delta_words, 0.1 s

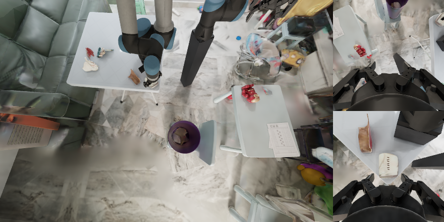R -111 679 380, -13 96 23, 78 -4 62, 85. L 427 370 515, -1 100 -2, -94 -1 33, 85. Camera 1483, -1 98 22, 100 1 0

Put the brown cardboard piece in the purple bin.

R left 96 up 33 away 22 tipaway 6 ccw 1 tipleft 8 open 1
